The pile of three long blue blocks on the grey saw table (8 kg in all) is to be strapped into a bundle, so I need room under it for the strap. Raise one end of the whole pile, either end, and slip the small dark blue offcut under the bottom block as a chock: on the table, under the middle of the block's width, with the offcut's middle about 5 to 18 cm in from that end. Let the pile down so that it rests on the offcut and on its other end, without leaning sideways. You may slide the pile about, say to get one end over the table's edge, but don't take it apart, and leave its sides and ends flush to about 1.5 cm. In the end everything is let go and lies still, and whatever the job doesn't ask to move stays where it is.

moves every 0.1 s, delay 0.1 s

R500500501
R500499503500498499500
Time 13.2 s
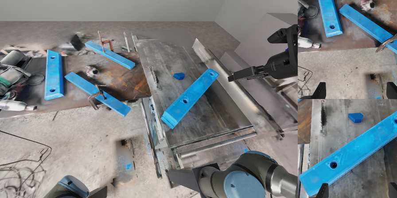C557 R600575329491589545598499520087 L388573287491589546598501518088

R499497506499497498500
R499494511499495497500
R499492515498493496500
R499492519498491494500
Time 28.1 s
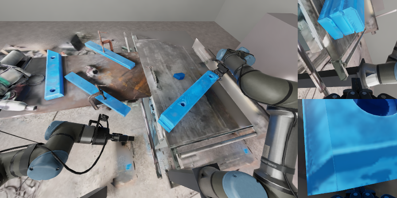C557 R655671416458589480443492582000 L498641281592538503537411474000

R497501495 L503501499
R497501494 L503501499
R497501496 L501501500500501499500
R497502496 L501501500
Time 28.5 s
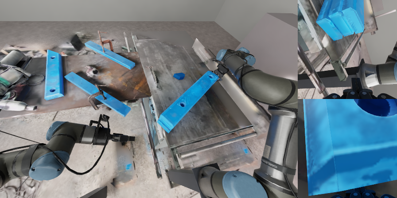C557 R655671415458589480443492582000 L499642281593537503537411474000

R497502496 L501501500
R497502495
R497501496 L502501500
R497501496
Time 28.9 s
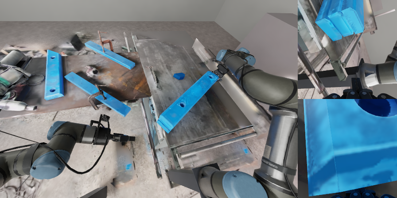C557 R655671414458589480443492582000 L499642281593537502536411474000

R498501496 L502501500
R498501496
R497502496 L502501499
R497502496 L501501499500500499500
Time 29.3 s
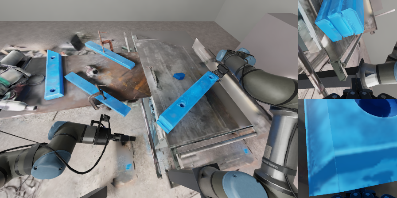C557 R654671413458589480443492582000 L499642281593537502536411474000

R497502496 L502501499
R497502496
R498501496 L501501500
R498501497
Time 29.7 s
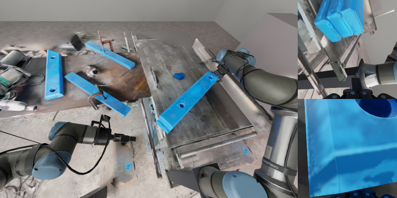C557 R654671413458589480443492582000 L500642281593536502535410474000

R498501498
R498502498
R498502498
R498501498
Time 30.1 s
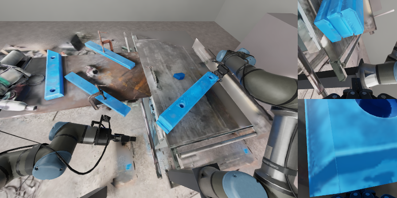C557 R654671413458589480443492582000 L500642281593536502535410474000

R498501498
R498501498
R498501498
R498502497
R498502496
R497502495
R497501494
R497501494
R497501493
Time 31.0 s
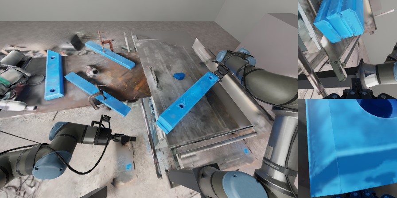C557 R654671411458589480443492582000 L500642281593536502535410474000

R496502493
R496502492
R496502493
R496501492
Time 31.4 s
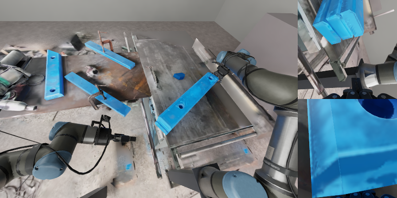C557 R653671409458589480443492582000 L500642281593536502535410474000

R496501491
R496501490
R496502491
R495502490
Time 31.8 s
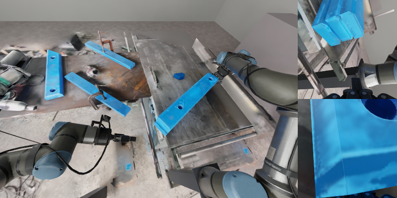C557 R652671407458589480443492582000 L500642281593536502535410474000

R495502490
R495502489
R495501490
R495501489
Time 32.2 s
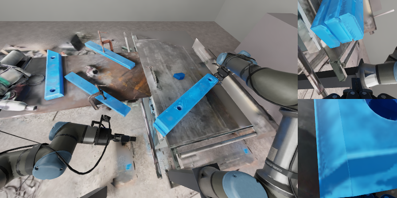C557 R651671404458589480443492582000 L500642281593536502535410474000

R495501489
R495502489
R495502489
R495502489
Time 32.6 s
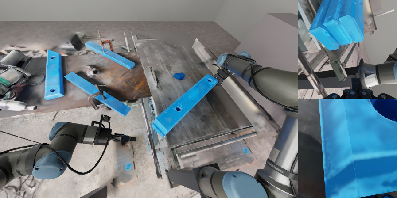C557 R650671401458589480443492582000 L500642281593536502535410474000

R495501489
R495502489
R495502489
R495502489
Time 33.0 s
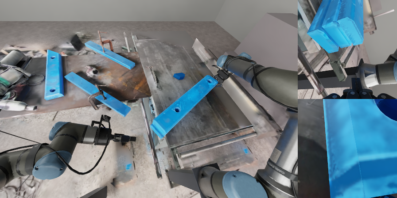C557 R649671398459589480443492582000 L500642281593536502535410474000

R495501489
R495501489
R495501490
R495502490
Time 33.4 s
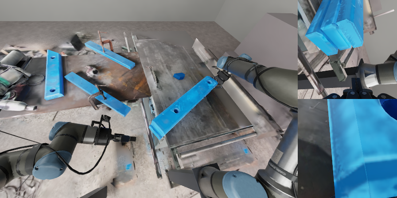C557 R648671394459589480443492582000 L500642281593536502535410474000

R496502491
R496502491
R497501493
R497501494
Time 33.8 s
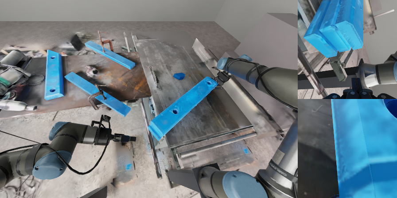C557 R647672392458589480443492582001 L500642281593536502535410474000

R503495501
R508489506
R515472518499504500540
R518461524498508500540
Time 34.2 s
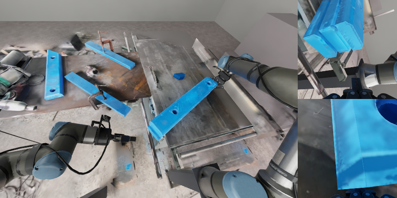C557 R649667394458588479443492582001 L500642281593536502535410474000

R517452533496511502540
R513453536495510505540
R507455541493510508540
R501458543493510510540
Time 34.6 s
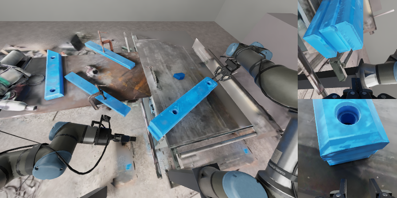C557 R653651405453586481453494588043 L500642281593536502535410474000

R499476528495507507539
R500493512498503504527
R501504499499500500515
hold
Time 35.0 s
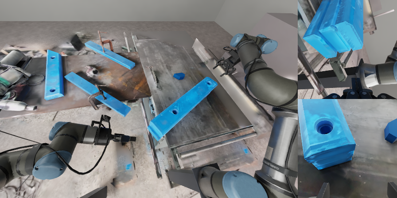C557 R653642414445581480461496592086 L500642281593536502535410474000

R501502499
hold
hold
hold
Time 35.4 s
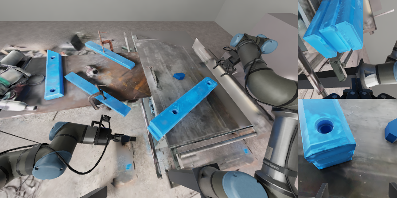C557 R653643414445581480460496592088 L500642281593536502535410474000

hold
R498505497501499500460
R497510494501497499460
R495513491502496498460
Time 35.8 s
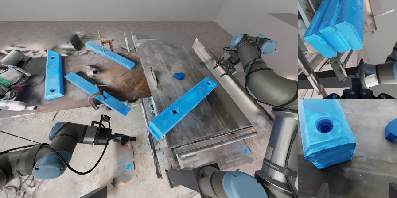C557 R653644413445581480460496591080 L500642281593536502535410474000

R494510491502496498460
R494510490502497498460
R494510491502496498460
R496508493501497498468
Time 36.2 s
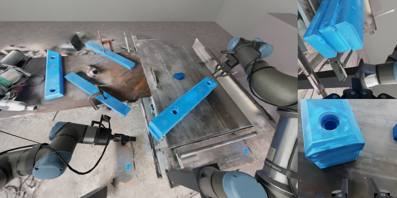C557 R651649410449583479455495589018 L500642281593536502535410474000

R496508493501497499482
R496509493501497499493
R494511491502496498500
R494511491502496498500
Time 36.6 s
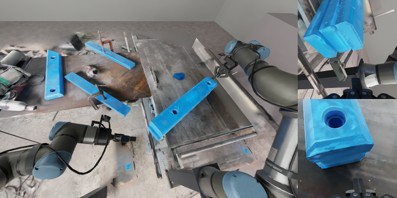C557 R650653407451584478451495587001 L500642281593536502535410474000

R494510490502497498500
R494511491502497498500
R496506494501498499500
R495506494501498499500
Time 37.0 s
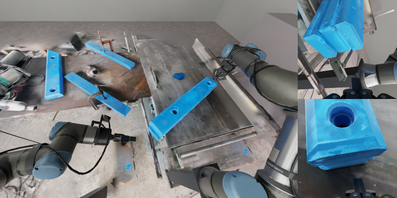C557 R648657404454586478448494585001 L500642281593536502535410474000

R494506493501498499500
R491510489501497499500
R494505493
R493503494
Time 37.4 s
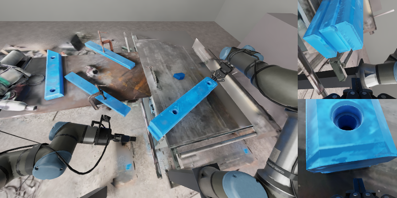C557 R646660401455586477445494584001 L500642281593536502535410474000

R493501494
R492501494
R494499496
R496499498
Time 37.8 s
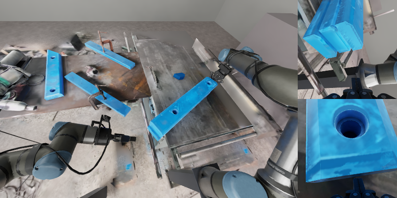C557 R644661399455586477445494584001 L500642281593536502535410474000

R496498497
R497498498
R496498498
R497499498
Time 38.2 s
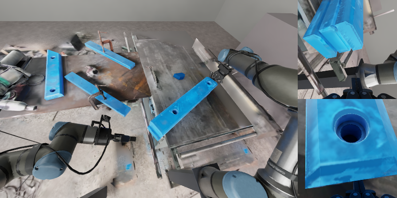C557 R643661398455586477445494584001 L500642281593536502535410474000

R496499497
R495499496
R495499496
R495499496
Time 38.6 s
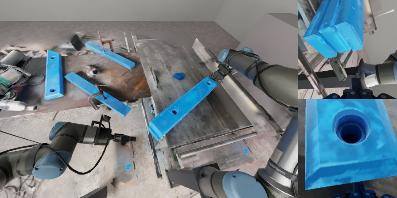C557 R642661398455587478445493584001 L500642281593536502535410474000

R495499496
R494499496
R495499496
R495499497
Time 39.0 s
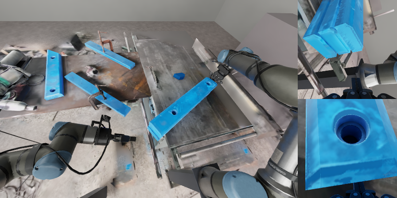C557 R641661397455587478445493584001 L500642281593536502535410474000

R496499497
R503493504500502500500
R511487510500504500500
R519473525499508501540
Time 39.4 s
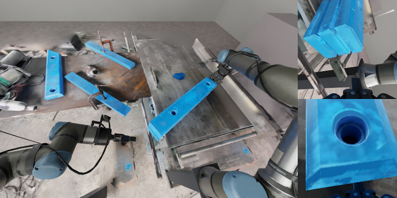C557 R642659398455587479447493585001 L500642281593536502535410474000

R522466534497509501540
R517460546495510505540
R512462549493510509540
R506477533495507508540
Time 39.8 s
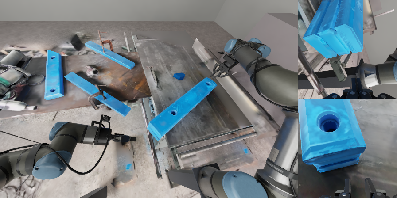C557 R648646413448583480458495590037 L500642281593536502535410474000

R503491513497503504540
R500501498499500500539
R500499500500500500527
R500501500500500500515
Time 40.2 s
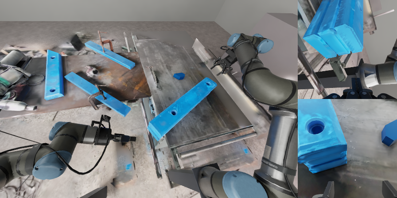C557 R649643416445581479460496592085 L500642281593536502535410474000

hold
hold
hold
L503500501499501498500
L510501502499501493500
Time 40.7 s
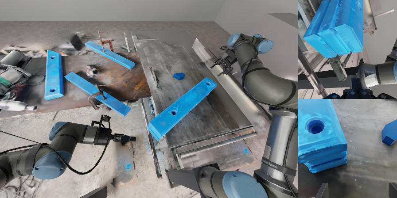C557 R649643416445581479460496592088 L500642281593536502535410474000

L520503506497500486500
L527507510496498480500
L531514515494495477500
L531523519494491476500
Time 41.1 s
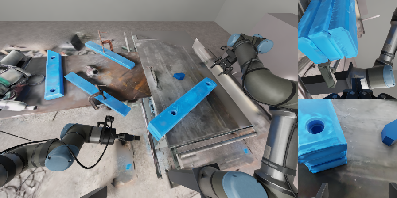C557 R649643416445581479460496592088 L508645284599515502515404478000

L529536522492487479500
L524550523491483483500
L518562520490481489500
L513569514490481494500
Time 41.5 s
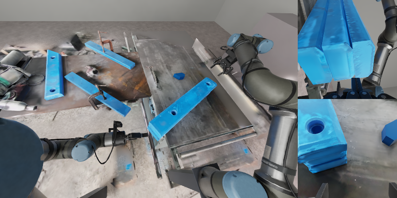C557 R649643416445581479460496592088 L517661291597493521496401490000

L508568507491483499500
L505558502492487501500
L502539500495492502500
L501518500498497501500
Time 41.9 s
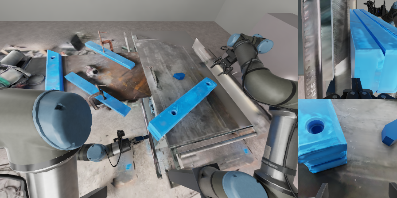C557 R649643416445581479460496592088 L520680293593496538496400498000

L500505500
hold
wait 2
R486505507499501501500
R452519523498504503500
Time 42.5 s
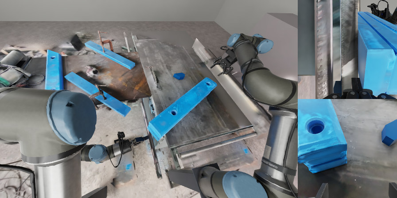C557 R648643416445581479460496592088 L520683293592497539497400499000

R408536540496508507500
R378547544494509510500
R379544535493508510500
R412532521494505507500
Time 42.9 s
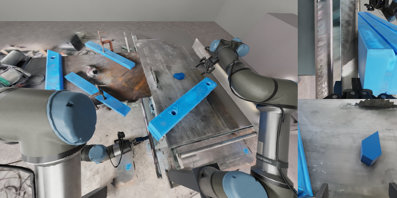C557 R611657431435573481470498595088 L520683293592496539497400499000

R457516508496503503500
R489506502
hold
hold
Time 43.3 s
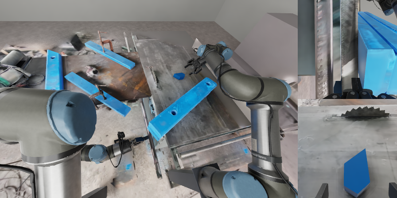C557 R601660433432571480473501596088 L520683293592496539497400499000

hold
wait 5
R497506499
R495512498
R493516498
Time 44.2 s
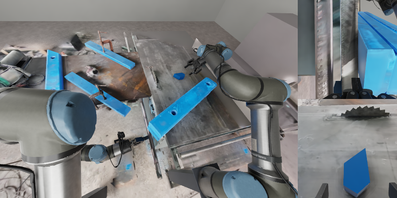C557 R600663432432571480472501596088 L520683293592496539497400499000

R493514499
R493513499
R493515498
R493515498
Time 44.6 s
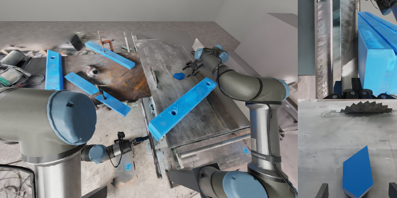C557 R598668432432571480472501596088 L520683293592496539497400499000

R493515499
R493515499
R493516498
R494512498
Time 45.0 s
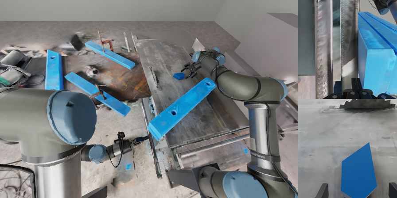C557 R595673431432571480472501596088 L520683293592496539497400499000

R496506499500501500460
R499501500500501500460
R500500500500501500460
R500497501501500501460
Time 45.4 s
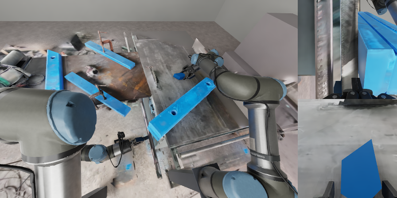C557 R595676431432571480473501596057 L520683293592496539497400499000

R500497501501500501460
R500497501501500500460
R500498500500500500460
R500499500500500500460
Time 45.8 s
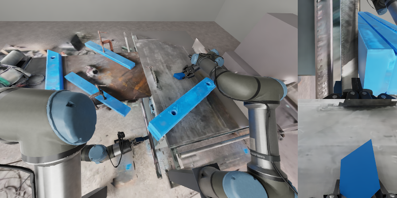C557 R595675431432571481473500596051 L520683293592496539497400499000

hold
hold
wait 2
R500481500
R500461500
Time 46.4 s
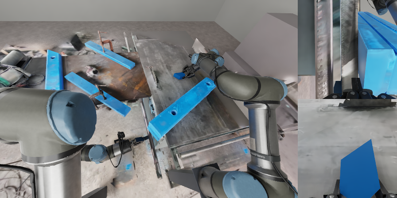C557 R594674431432571481473500596051 L520683293592496539497400499000

R500441494
R500436489
R492439480
R483445477
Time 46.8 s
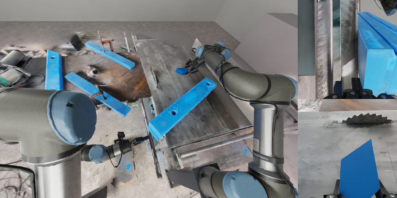C557 R594653428432571481473500596051 L520683293592496539497400499000

R484466483
R492484493
hold
hold
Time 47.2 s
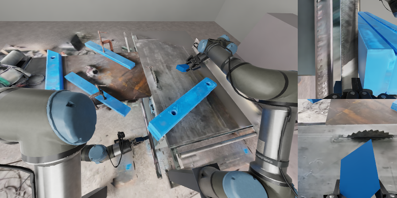C557 R590645423432571481473500596051 L520683293592496539497400499000

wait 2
R496501498500498499490
R485506491501493498490
R468514481502485496490
R452521469504476495490
R441526459504468494490
R435528448504461494490
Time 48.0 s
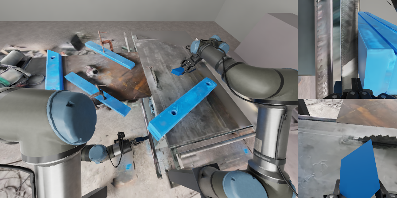C557 R576652414443575467449499586051 L520683293592496539497400499000

R432529439504456494490
R434529431503451495490
R439527426502448496490
R447524425499446497490
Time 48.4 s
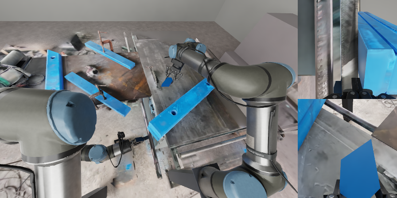C557 R555662393470580447414501551051 L520683293592496539497400499000

R455519425498446498490
R463515430496446499490
R470510435494449499490
R477506444493453499490
